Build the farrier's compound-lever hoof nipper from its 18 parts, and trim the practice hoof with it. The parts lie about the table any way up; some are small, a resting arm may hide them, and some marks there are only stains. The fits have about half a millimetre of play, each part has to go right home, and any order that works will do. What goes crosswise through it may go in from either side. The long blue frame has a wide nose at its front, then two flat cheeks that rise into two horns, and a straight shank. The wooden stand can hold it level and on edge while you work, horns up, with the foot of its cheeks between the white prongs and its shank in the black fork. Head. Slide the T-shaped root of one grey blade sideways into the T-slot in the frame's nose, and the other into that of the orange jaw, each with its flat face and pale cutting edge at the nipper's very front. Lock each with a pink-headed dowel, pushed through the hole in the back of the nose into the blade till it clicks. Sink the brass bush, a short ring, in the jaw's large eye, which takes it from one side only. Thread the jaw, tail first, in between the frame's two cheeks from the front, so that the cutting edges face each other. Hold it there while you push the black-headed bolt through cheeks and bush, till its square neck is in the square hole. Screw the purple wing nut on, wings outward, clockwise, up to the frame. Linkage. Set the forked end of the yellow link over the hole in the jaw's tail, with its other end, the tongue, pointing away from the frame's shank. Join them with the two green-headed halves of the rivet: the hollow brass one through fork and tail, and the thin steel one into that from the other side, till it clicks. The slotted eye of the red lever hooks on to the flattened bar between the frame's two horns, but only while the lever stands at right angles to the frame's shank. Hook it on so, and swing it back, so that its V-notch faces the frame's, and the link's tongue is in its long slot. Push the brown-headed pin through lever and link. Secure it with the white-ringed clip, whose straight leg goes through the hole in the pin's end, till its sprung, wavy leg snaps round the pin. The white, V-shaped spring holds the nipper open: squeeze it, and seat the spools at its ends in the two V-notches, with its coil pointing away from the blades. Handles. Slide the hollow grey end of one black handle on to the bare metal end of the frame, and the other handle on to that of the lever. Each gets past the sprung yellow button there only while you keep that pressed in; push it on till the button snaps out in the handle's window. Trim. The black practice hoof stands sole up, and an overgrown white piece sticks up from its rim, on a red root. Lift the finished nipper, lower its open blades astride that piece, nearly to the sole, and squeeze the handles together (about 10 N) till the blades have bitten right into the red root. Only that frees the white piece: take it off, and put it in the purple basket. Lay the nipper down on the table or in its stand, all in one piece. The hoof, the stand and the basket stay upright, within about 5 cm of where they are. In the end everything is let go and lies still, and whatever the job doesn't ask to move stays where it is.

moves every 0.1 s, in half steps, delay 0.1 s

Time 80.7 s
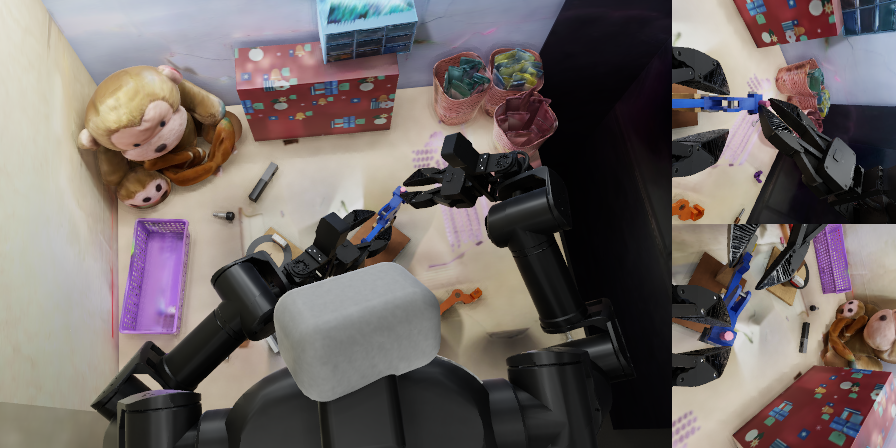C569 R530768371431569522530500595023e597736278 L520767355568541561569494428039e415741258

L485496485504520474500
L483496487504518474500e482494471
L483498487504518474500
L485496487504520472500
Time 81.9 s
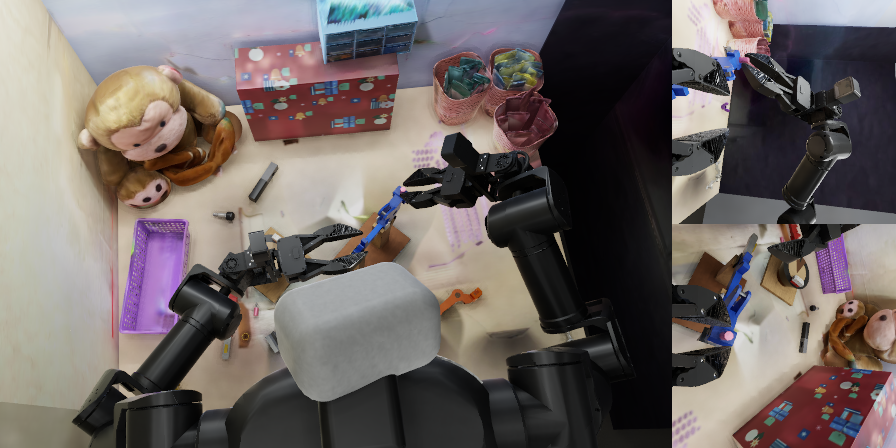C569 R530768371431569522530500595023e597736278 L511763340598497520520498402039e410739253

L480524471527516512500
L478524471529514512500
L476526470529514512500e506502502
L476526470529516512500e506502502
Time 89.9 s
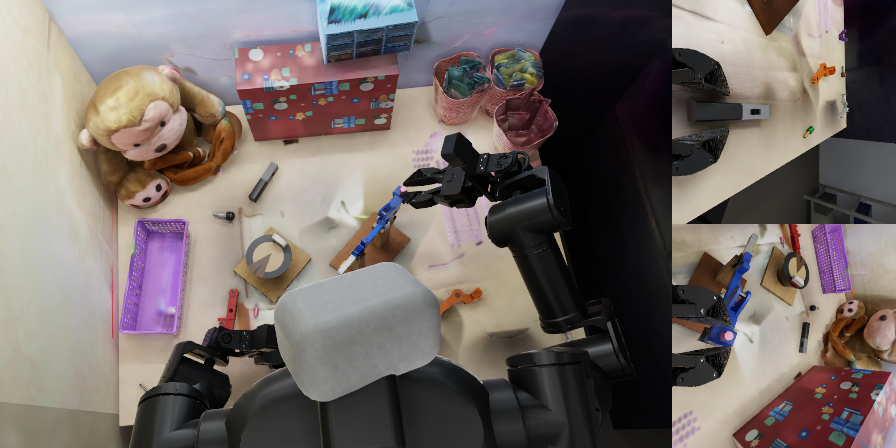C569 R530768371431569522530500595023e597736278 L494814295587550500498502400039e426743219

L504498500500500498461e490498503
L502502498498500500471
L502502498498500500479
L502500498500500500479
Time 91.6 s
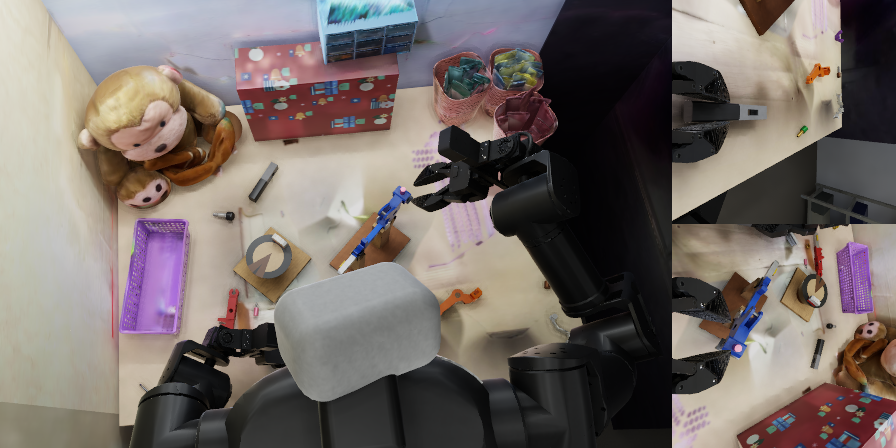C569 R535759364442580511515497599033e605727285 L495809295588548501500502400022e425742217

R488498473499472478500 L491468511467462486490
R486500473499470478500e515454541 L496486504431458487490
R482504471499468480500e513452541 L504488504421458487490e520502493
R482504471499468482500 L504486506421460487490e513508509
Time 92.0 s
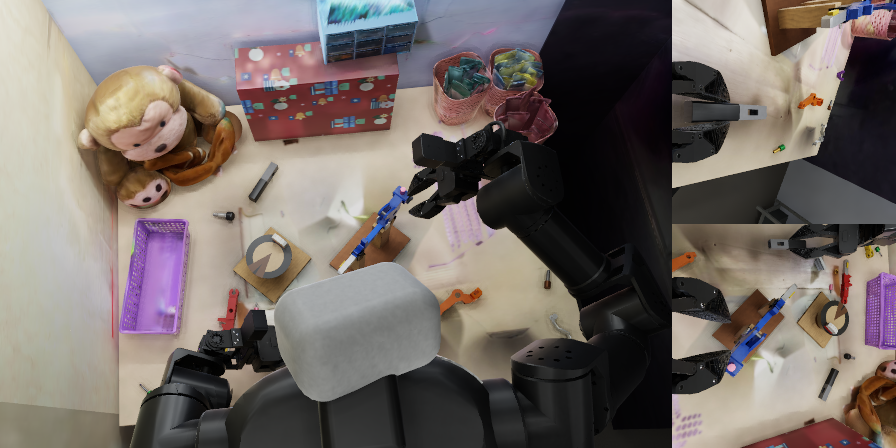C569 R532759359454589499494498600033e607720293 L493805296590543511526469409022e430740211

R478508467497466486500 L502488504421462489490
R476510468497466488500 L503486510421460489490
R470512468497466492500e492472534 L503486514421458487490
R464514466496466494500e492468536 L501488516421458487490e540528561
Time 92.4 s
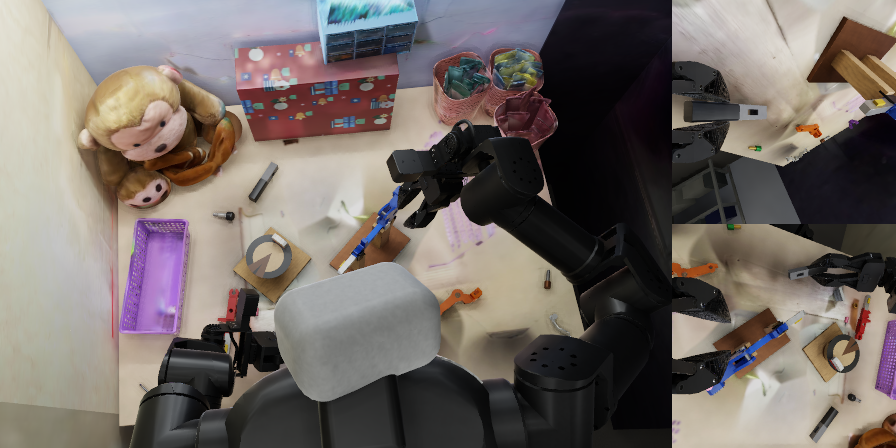C569 R528761352464592487470501595033e606715300 L493805295590543510543422455022e435743215

R468516470499466492500 L496480528457462483490e535514524
R462518469496464494500 L488476537493466484490
R454522469496464496500 L480474533501466482490
R452524471498464498500e468484536 L480468533501466480490
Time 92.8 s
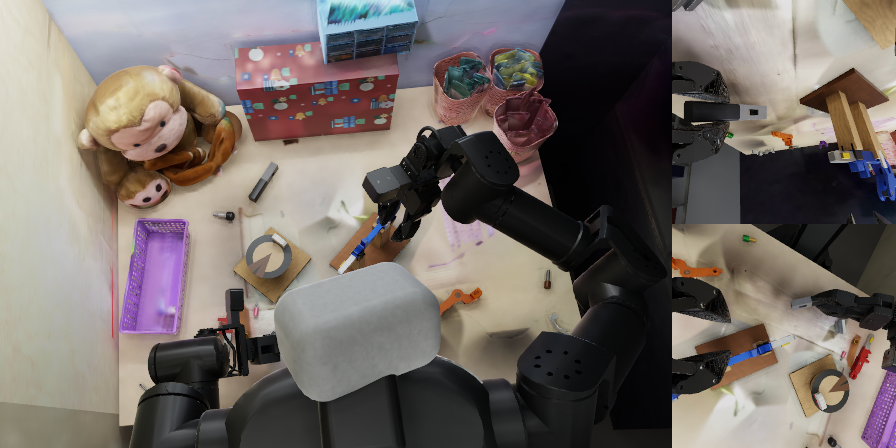C569 R521764345472593477447505585033e602712306 L492802300590536522540409488022e443746219

R446528470500466500500e468482536 L477458541499470478490
R445530476502468498500 L475450544496474476490e503504508
R459524481500478500500 L478466535497484486490e491504511
R467530488504486502500 L478474527497494488490
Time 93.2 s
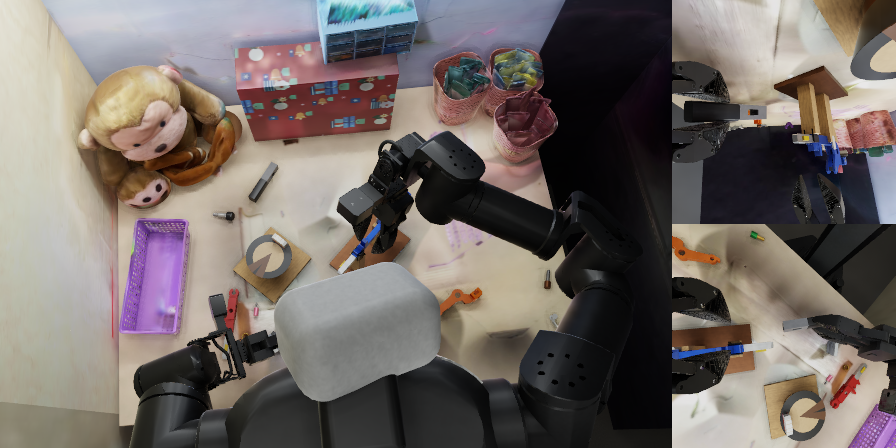C569 R510770340478593471429505570033e596711311 L489793307589523539526404497022e448746218

R470536494506490504500e490496507 L484470523497500482490
R469538486504490504500e490496507 L484468527499500484490
R478530493504494502500 L487476519499498488490
R482522495504494502500 L491480515501498490490e469500510
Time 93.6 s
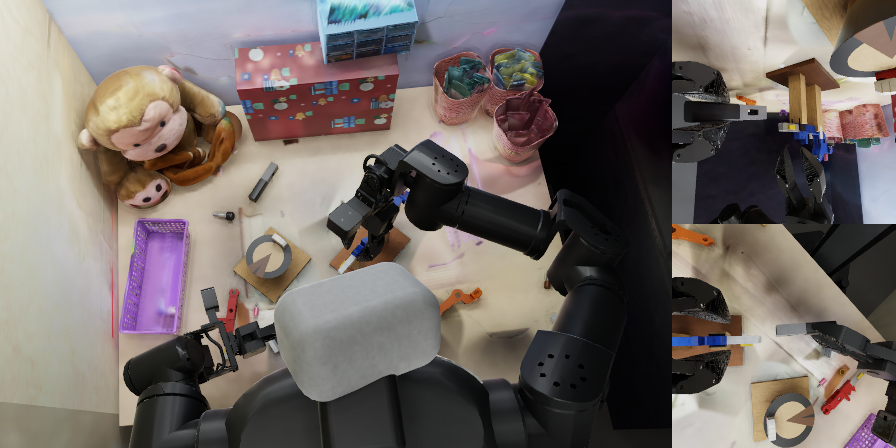C569 R505776338478594473424501566033e593711313 L487788310591515539516401500022e444747223

R490512495 L491486517501504484490e445500518
R496506498 L485496517501506482490
L491496517501508482490
Re504488506 L497496512501506486490
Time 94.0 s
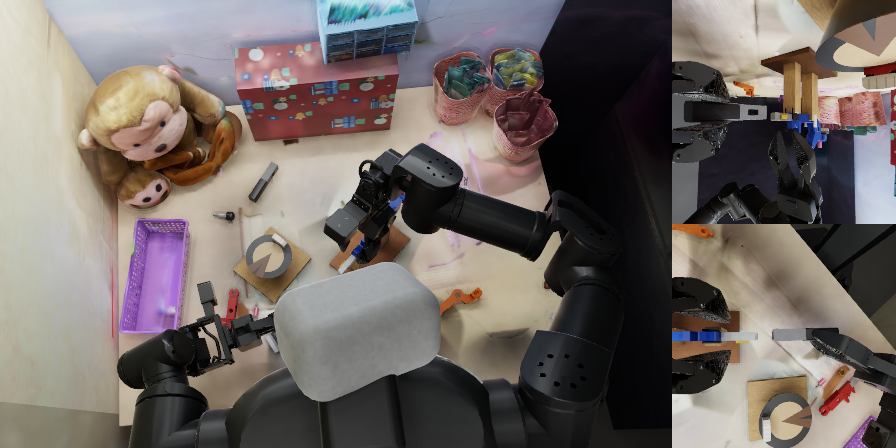C569 R503778338478594474423500564033e592712313 L485786313593504537504400499022e436747227

Re504486506 L501498512500502494490
L505496510e474496504
L505494510e470494502
L502504506
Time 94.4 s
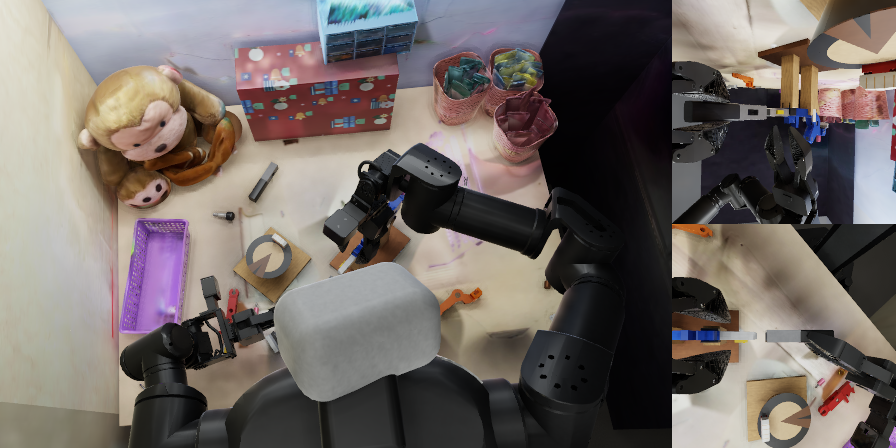C569 R503779338478594474423499564033e592711313 L486785316594499535500400499022e432747231

L506500506
L503496508
L500494506e488496501
L500496504e488496499
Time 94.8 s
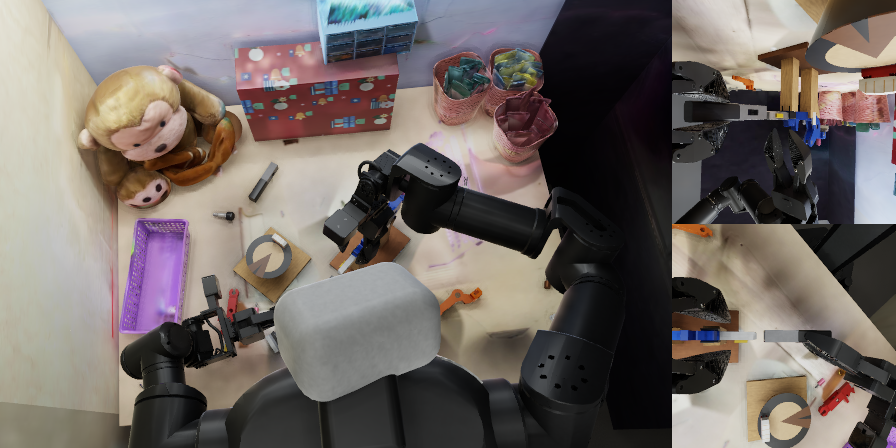C569 R503779338478594474423499564033e592710314 L487786316594500535500400500022e430747231

hold
hold
L500494502
L500496502
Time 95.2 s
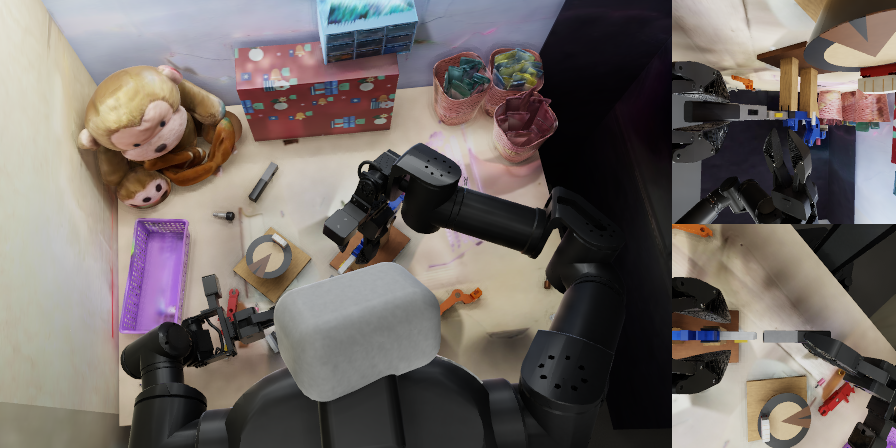C569 R503779338478594474423499564033e592710314 L487786316594500535500400499022e429747231

hold
hold
hold
R498512498
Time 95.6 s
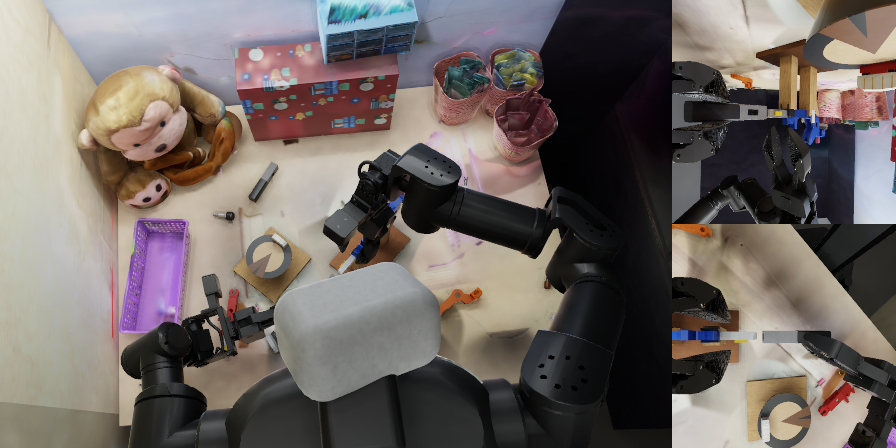C569 R503779338478594474423499564033e592710314 L487785317594500535500400499022e429747231

R496520496
R496522494502498500500
R495518492
R495516492
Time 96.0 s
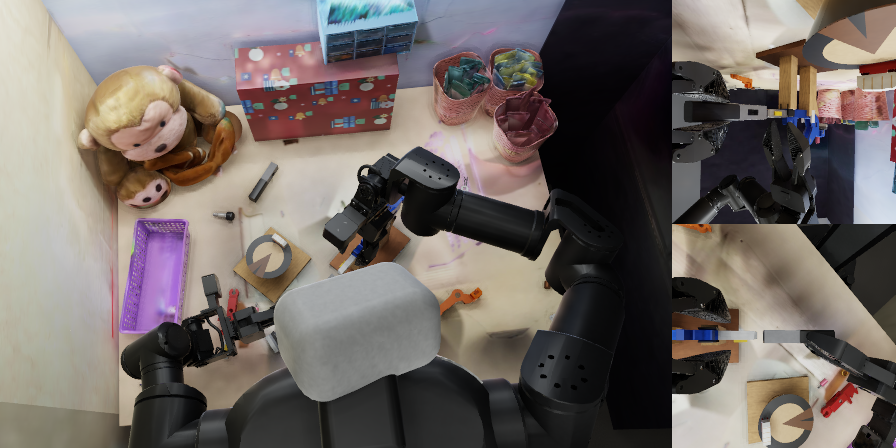C569 R502782337477594475423499564033e592711313 L487785317594500535500400499022e429747231

R494514494
R496512496
R496510496
R494510494
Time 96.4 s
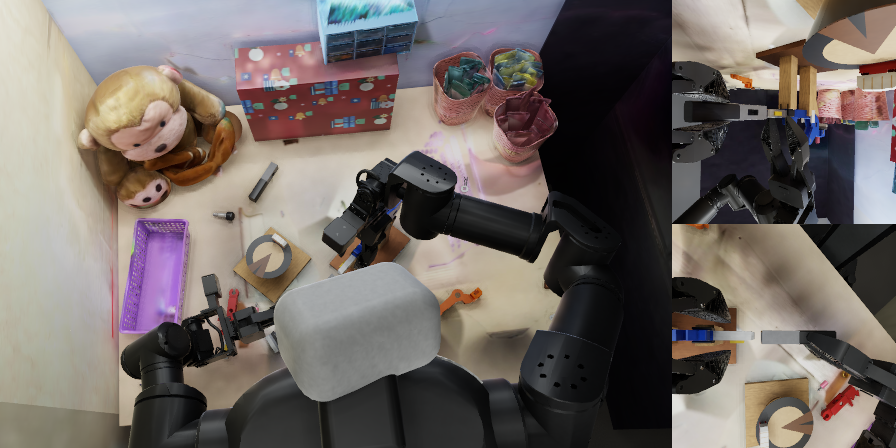C569 R502784337477594475423499563033e591712313 L487785317594500535500400499022e429747231

R494512494
R496510496
R498506498498500500467
R498502500500500500467
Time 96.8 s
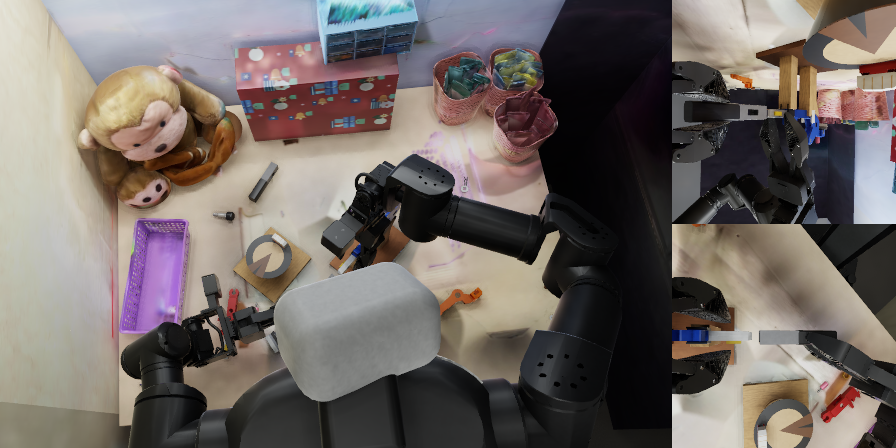C569 R501786336477594474423499563028e591713313 L487785317594500535500400499022e429747231

R498500498500500500476
R498500500500500500489
R498500500500498500489
R498500498500498500489
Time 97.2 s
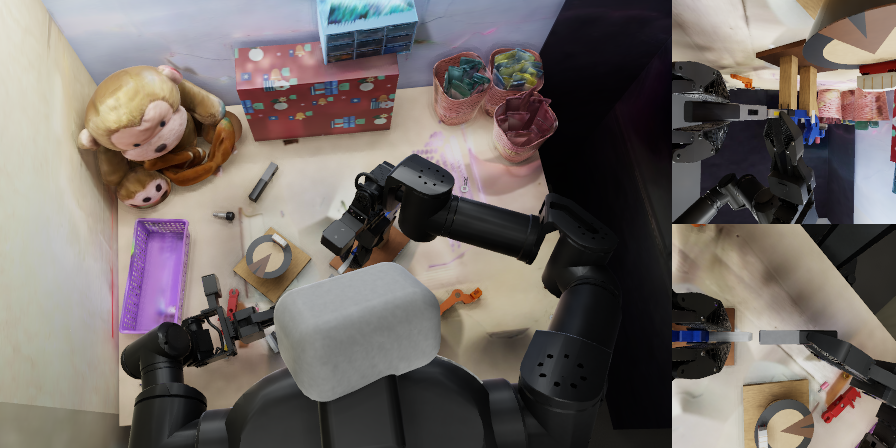C569 R502786336478594474423499564012e591713313 L487785317594500535500400499022e429747231

hold
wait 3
L504498502502500502490
L506498504504500502490
L508496507506498502490
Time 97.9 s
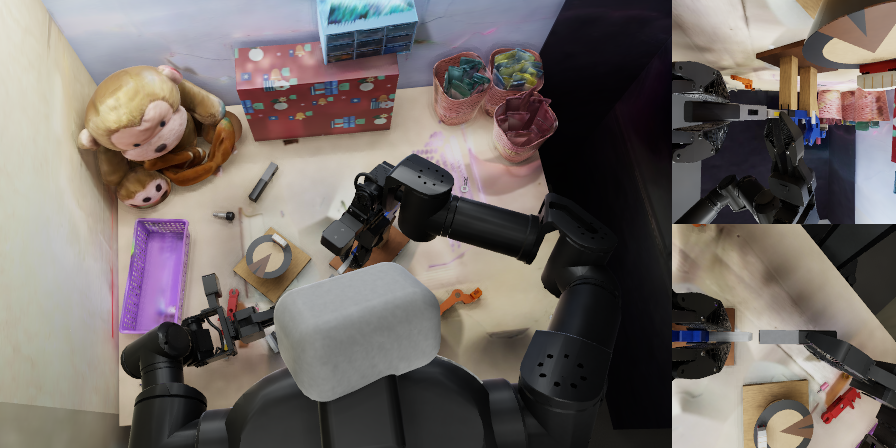C569 R501786336478594474423499563012e591713313 L487785317594500535501400498022e429747231

L506498504e484496497
Le482494499
L498506496
L500504496
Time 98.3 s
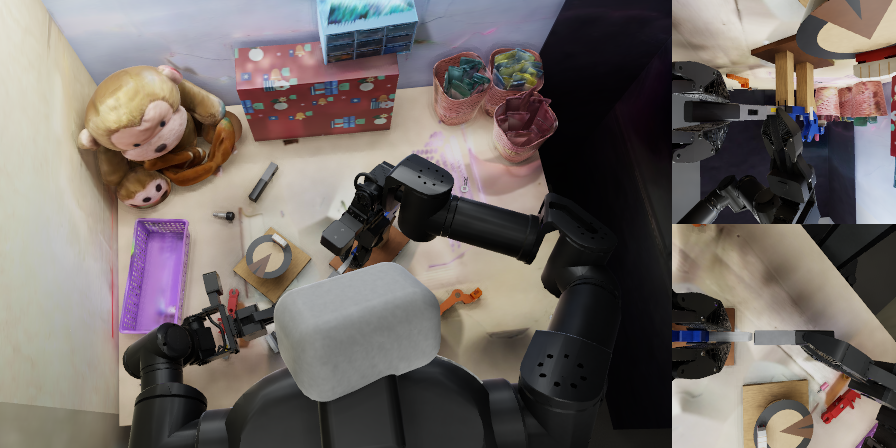C569 R501786336478594474423499563012e591713313 L488784318593500536502400496022e427746230

hold
hold
hold
hold
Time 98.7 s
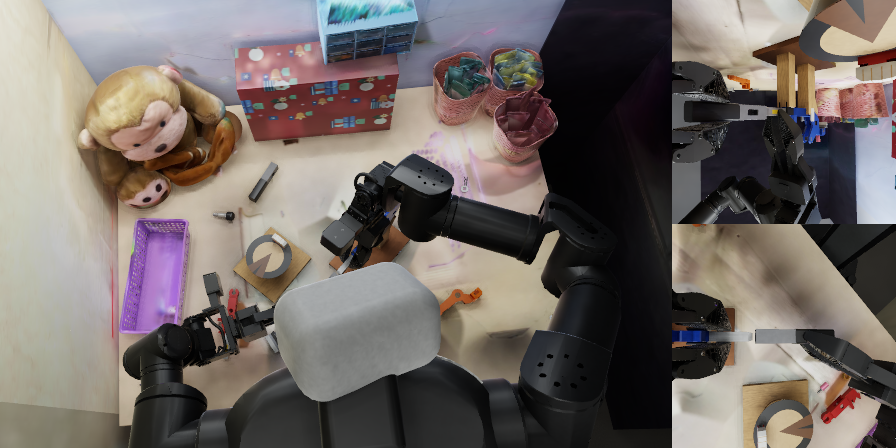C569 R501786336478594474423499563012e591713313 L488785317593500536502400496022e427746230

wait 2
L502500502498500498490
L504500504
L502500504
Le488496503
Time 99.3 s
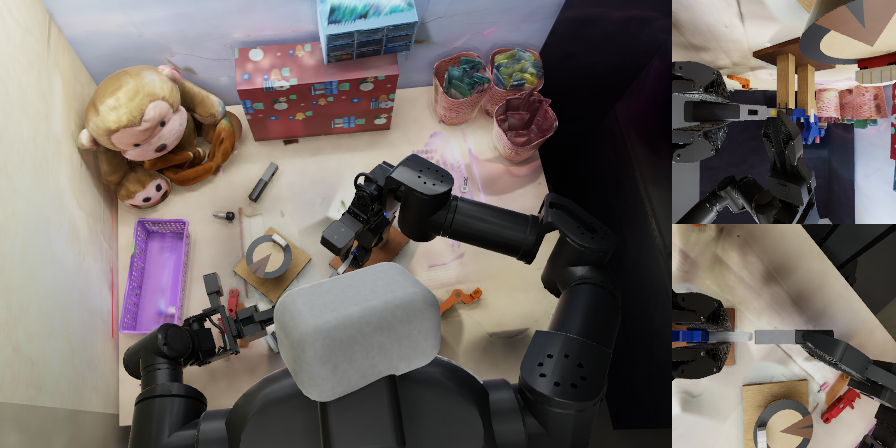C569 R501786336478594474423499563012e591713313 L488785318593500536501400497022e427746230

Le486496501
hold
hold
hold
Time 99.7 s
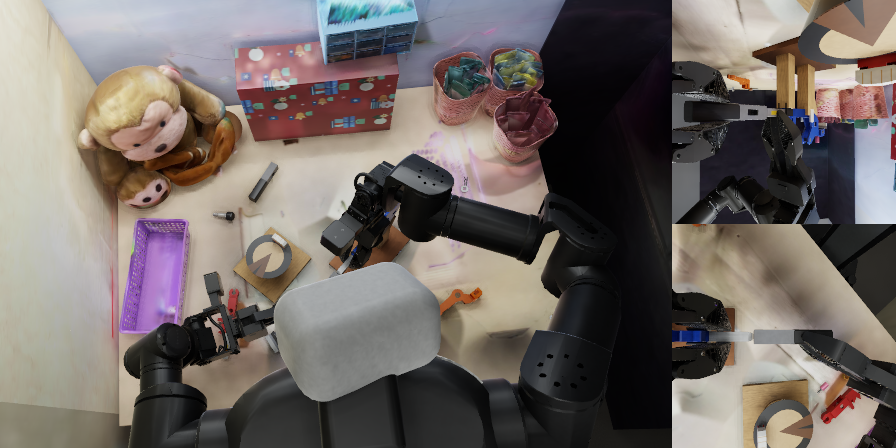C569 R501786336478594474422499563012e591713313 L488785318593500536501400497022e426746231

hold
L502498502
L504498504
L504498502
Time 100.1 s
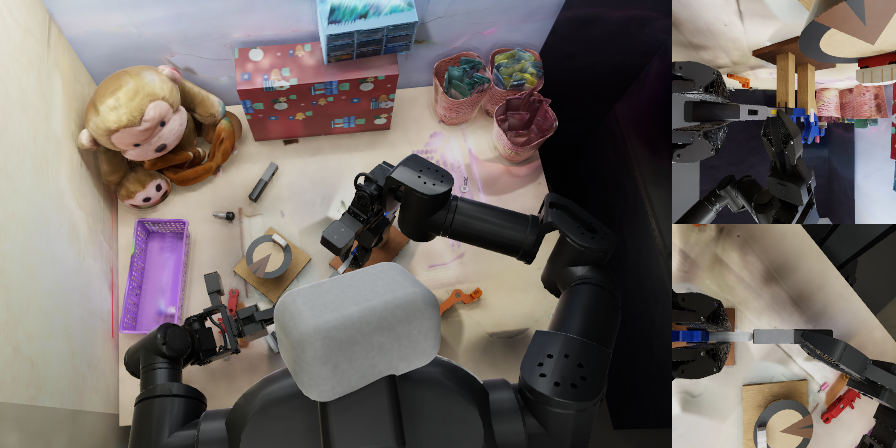C569 R501786336478594474422499563012e591713313 L488785318593500536501400497022e426746231

Le488496499
Le488496499
hold
hold
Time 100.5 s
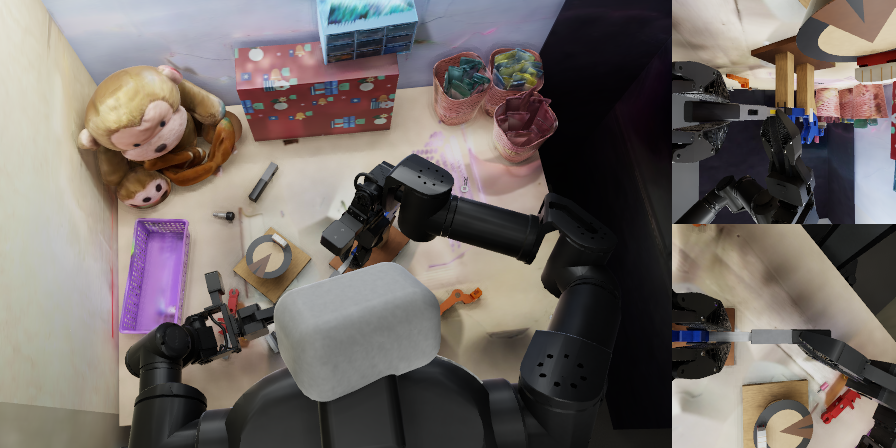C569 R501786336478594474422499563012e591713313 L488785318593500536501400497022e425745231

L502500502
L504500504
L504500504
Le490496499
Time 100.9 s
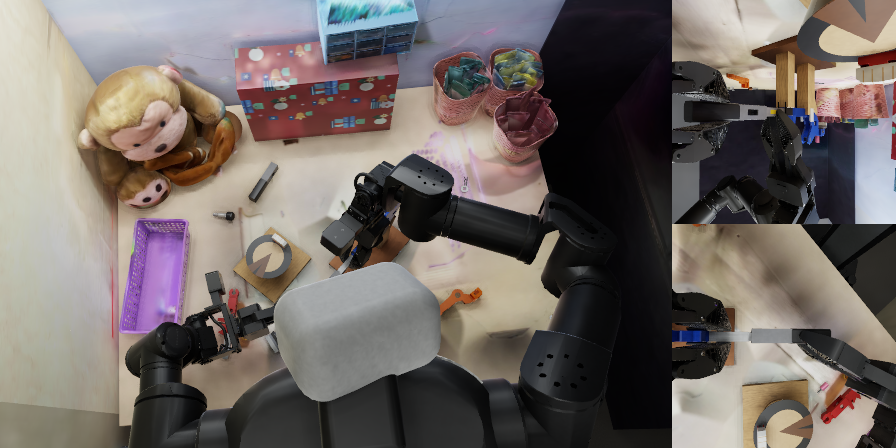C569 R501786336478594474422499563012e591713313 L489785318593500536501400497022e425745231

Le490496499
hold
hold
hold
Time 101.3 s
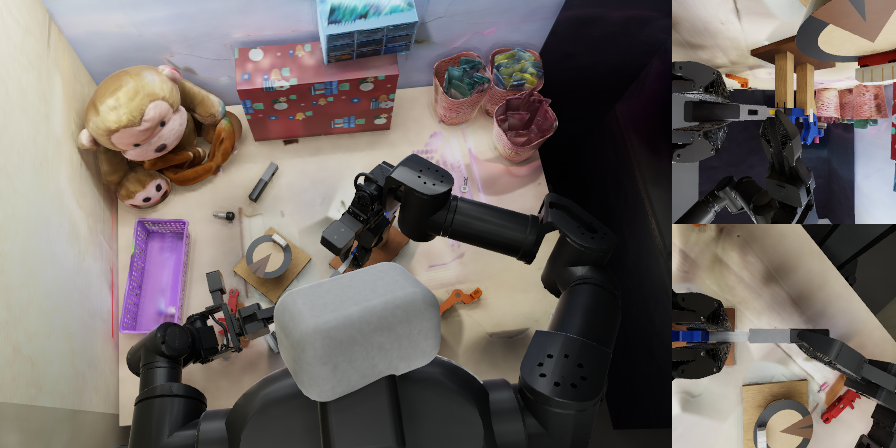C569 R501786336478594474422499563012e591713313 L489785319593500536501400497022e424745231

hold
L504498502
L504498502
L502500502
hold
hold
hold
L500498500
L498500498
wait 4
L502498504
L503498508
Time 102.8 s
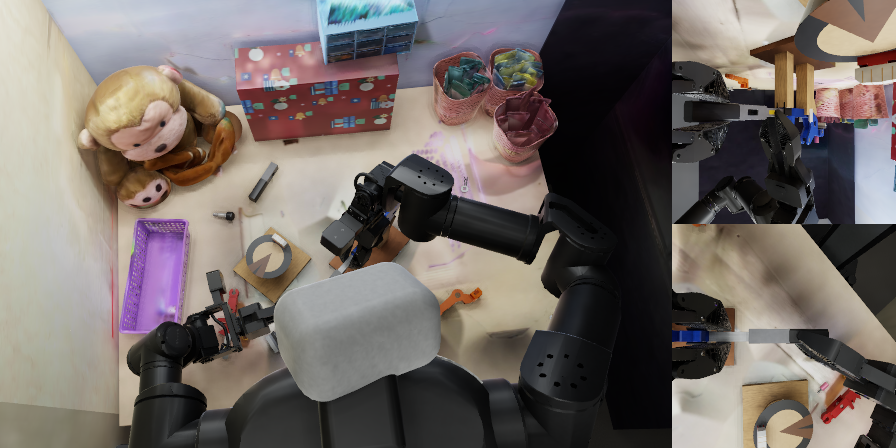C569 R501786336478594474422499563012e591713313 L489785319593500536501400497022e424745232

L503500508
L505498508
L507498510e488496507
L505498508e484496507
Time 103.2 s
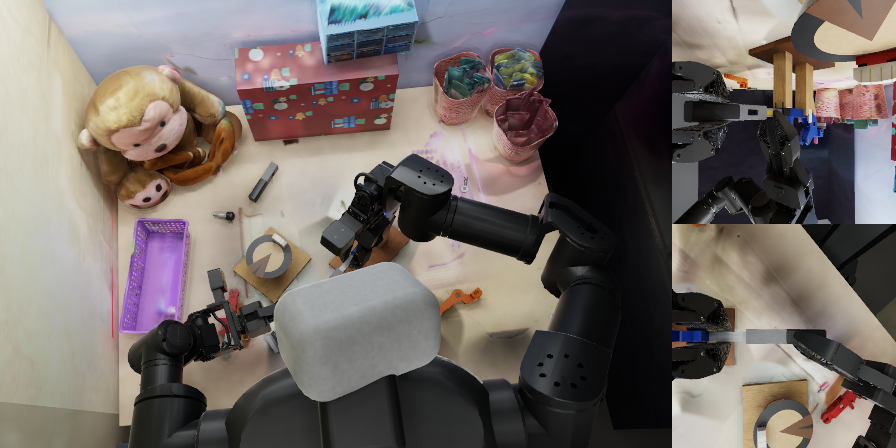C569 R501786336478594474422499563012e591713313 L490785320593500536501400497022e424745232

L504500506
L505500508
L505500508
L504500506
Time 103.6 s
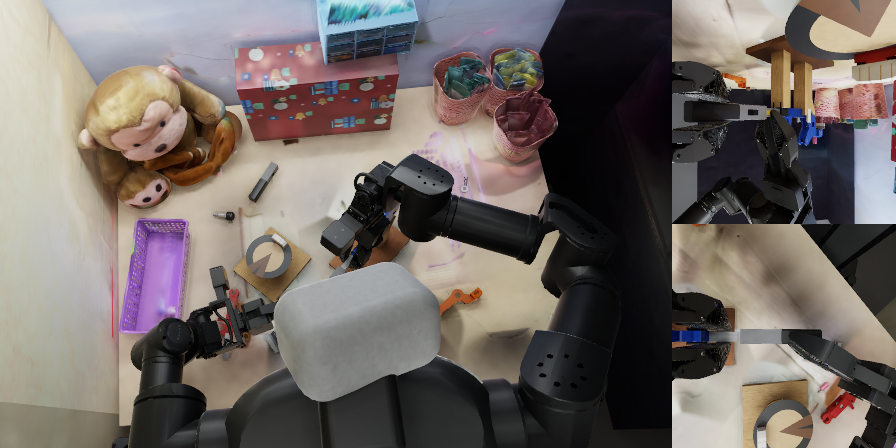C569 R501786336478594474422499563012e591713313 L491785321593500536501400497022e422745234

hold
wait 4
R500500500500500500519
R500500500500500500519
R500500502500500500516
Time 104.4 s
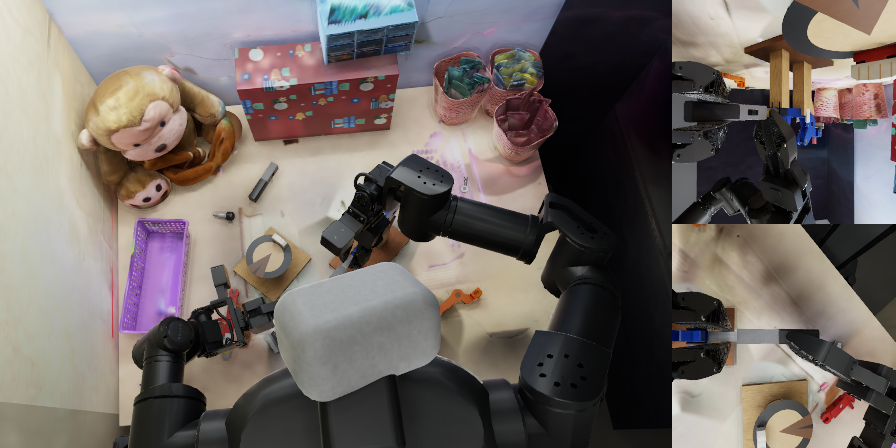C569 R501786336478594474422499563018e590713313 L491785322593500536501400497022e423745234

R502500504500502500506
R502498504
R502500504
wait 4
R506476506
R511452513
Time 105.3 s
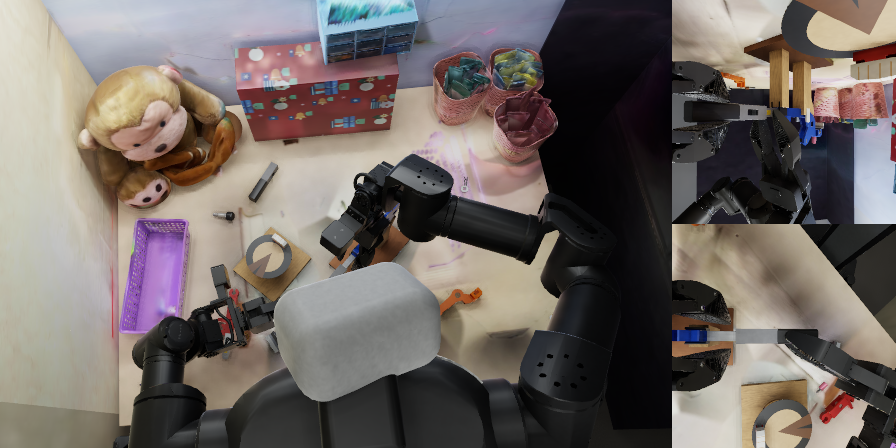C569 R501785336478594474423499563029e590713313 L491785322593500536501400497022e423745234

R507462512
R501486508
R502500498
hold
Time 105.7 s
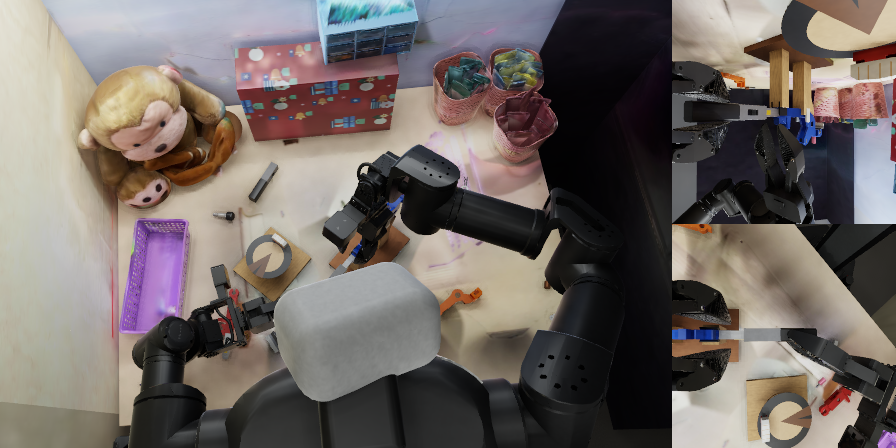C569 R502780338477594474423499564029e592710314 L491785322593500536501400497022e423745234

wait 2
R521474521502498496500
R539450545504498494500
R549436571508500495500
R555436578508500497500
R551450571508500497500
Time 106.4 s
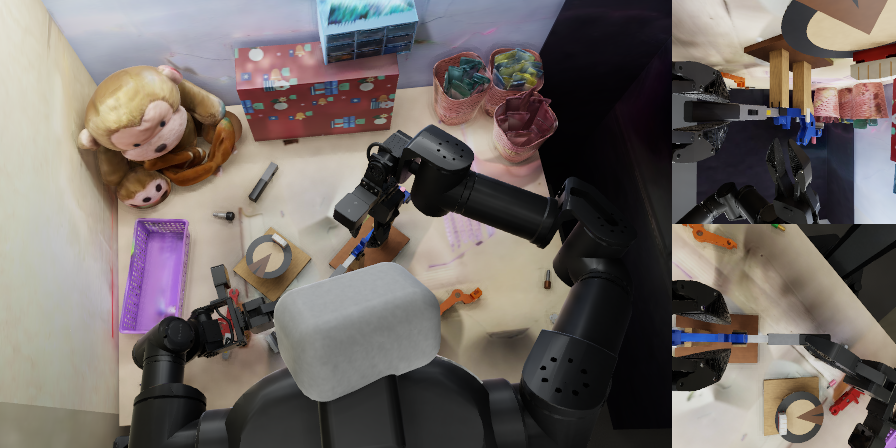C569 R510771346481595476421500562029e594705315 L491785322593500536501400497022e423745234

R546464563506502496500
R520508529e503478508
R502538506e500492504
R497550488
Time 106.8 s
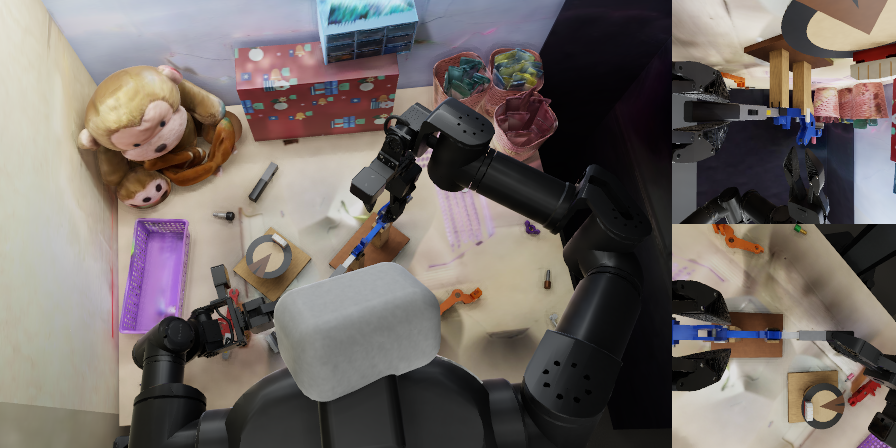C569 R517768355482596479422499562029e596700317 L491785322593500536501400497022e423745234

R497528492
R494524494
R494524496
R494526494
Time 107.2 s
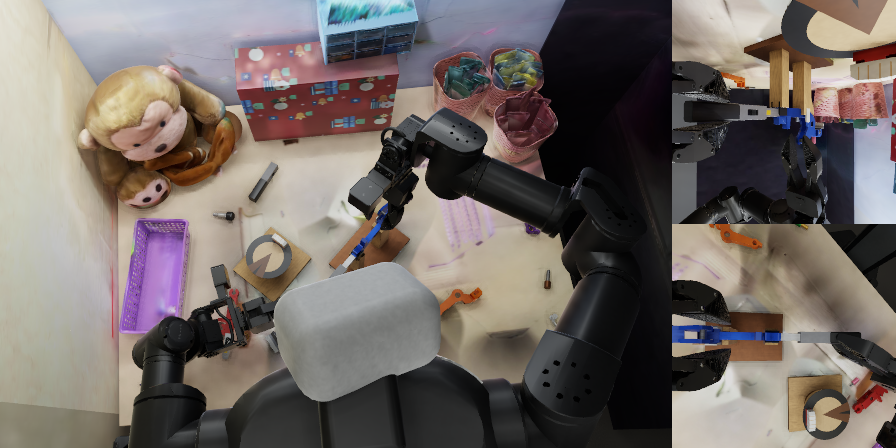C569 R516774354483596479422499562029e595701316 L491785322593500536501400497022e423745234

R494522496
R496518496
R496514496
R496512498e498494504
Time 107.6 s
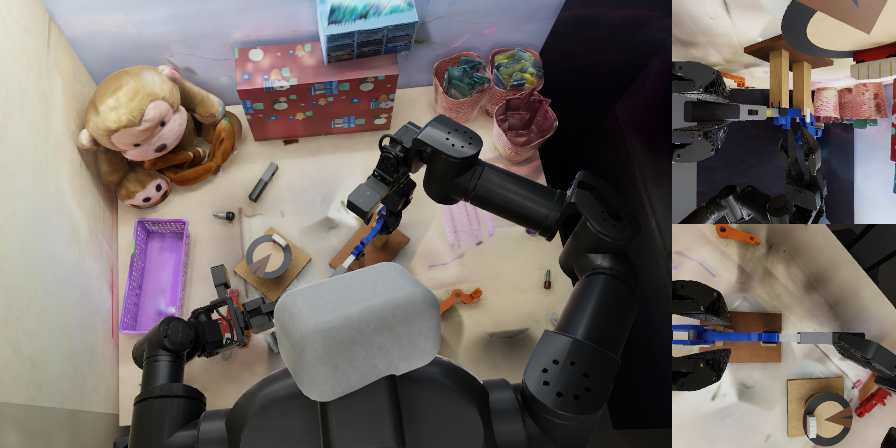C569 R516778353483596479422500562029e595703316 L491785322593500536501400497022e423745234

R496512498e498494504
R498512500
R498512500
R498506500
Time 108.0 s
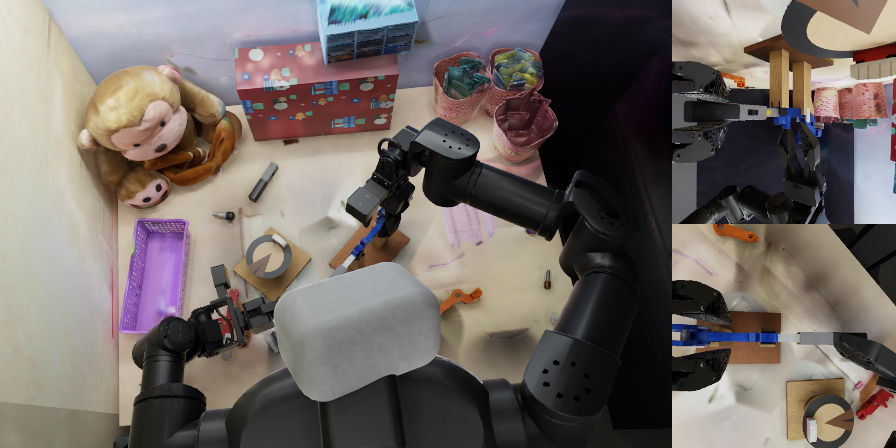C569 R515780352483596479422500562029e595703316 L491785322593500536501400497022e423745234

hold
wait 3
R494510498502500498500
R494518498
R494516494
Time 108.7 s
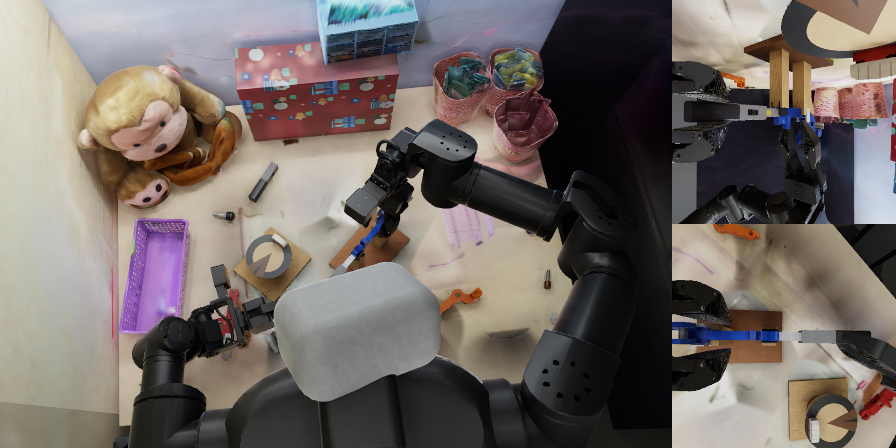C569 R515781352484597480422500562029e594703316 L491785322593500536501400497022e423745234

R496514496
R498512498
R498512496
R498510498
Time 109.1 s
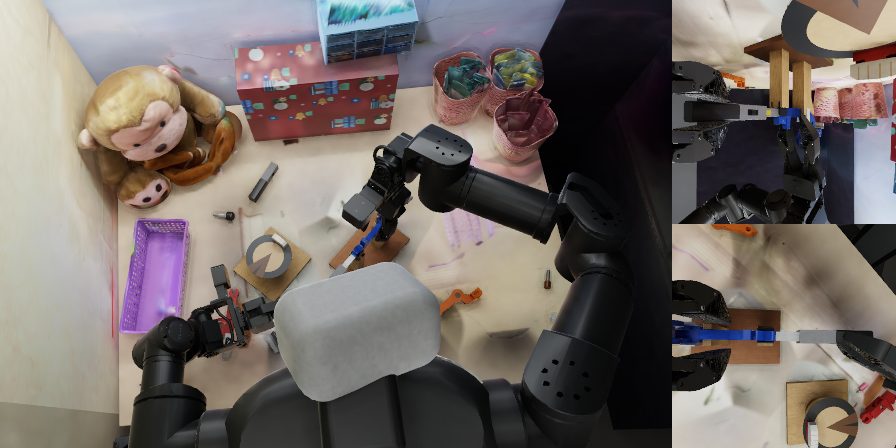C569 R514784352484597480422500562029e593704316 L491785322593500536501400497022e423745234

R498512498
R498512498
R500508498
R500504498500500500471
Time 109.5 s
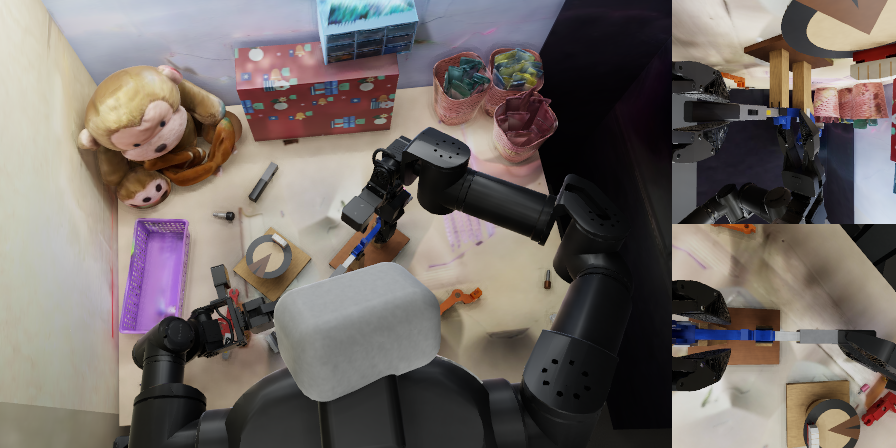C569 R514786351484597480422500562029e593705316 L491785322593500536501400497022e423745234

R500502500500500500471
R500500500500500500480
R500500500500500500489
R500500500500500500489
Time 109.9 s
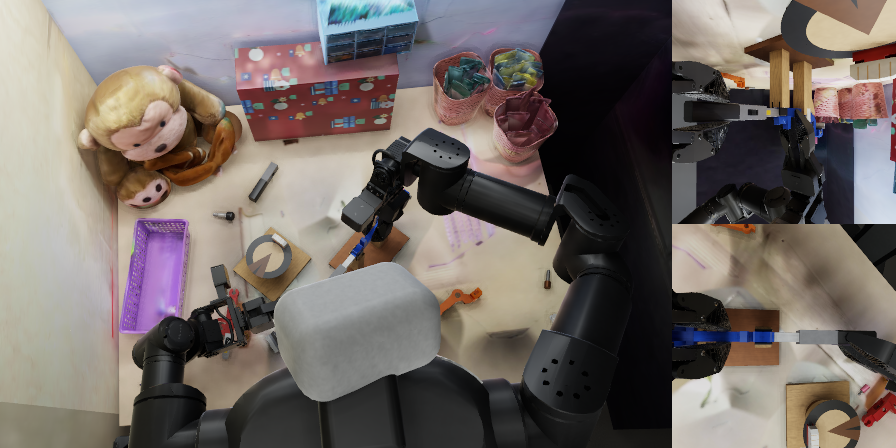C569 R514786351484597480422500562012e593705316 L491785322593500536501400497022e423745234

R500500500500500500489
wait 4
L504500502
L506500506
L507500508
L507500508
L509500511
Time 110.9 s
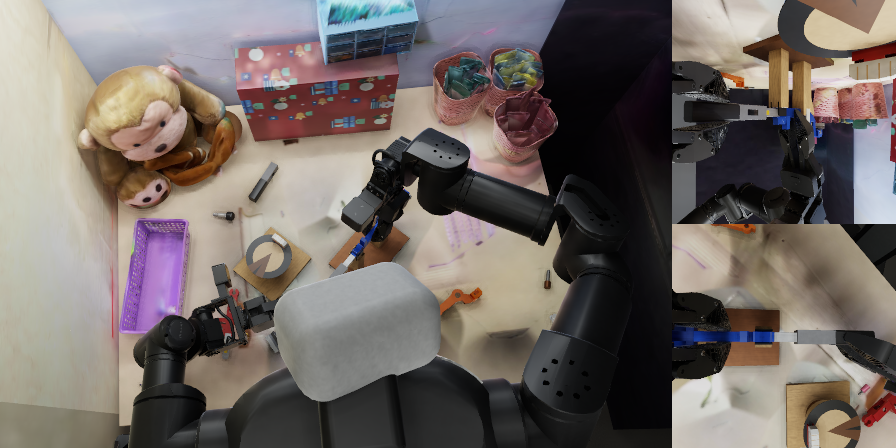C569 R514786351484597480422500562012e593705316 L492785323593500536501400497022e423745235

L509500511
L509498511e492498507
L509498511e490498507
L506500506
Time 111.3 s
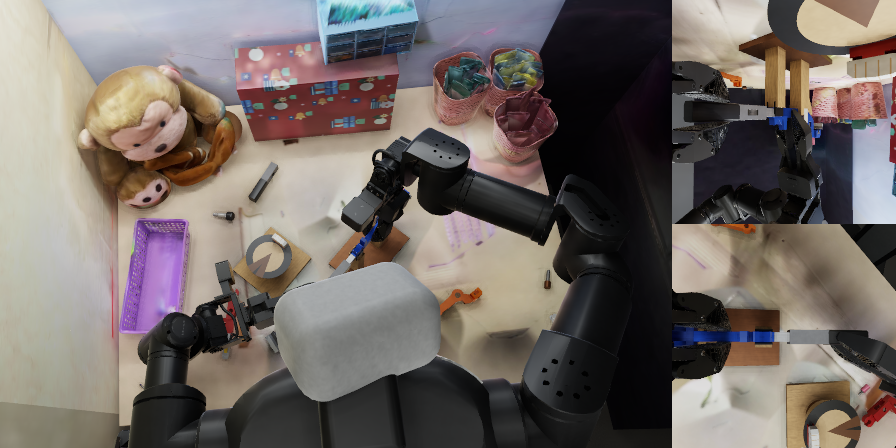C569 R514786351484597480422500562012e593705316 L493785324593500536501400497022e423746236

L505500508500498500490
L500500500500500500490
L500500500
hold
